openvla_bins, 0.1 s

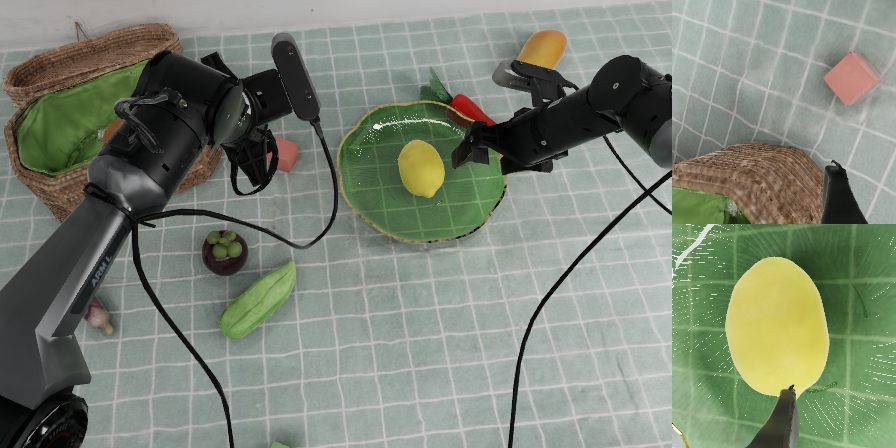R 203 -87 716, -42 20 89, 91 6 41, 79. L -101 -116 627, 5 -9 100, 37 93 6, 34. Camera 686, 0 -45 -89

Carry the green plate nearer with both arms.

139 128 130 131 126 135 205 141 136 123 131 128 163 87
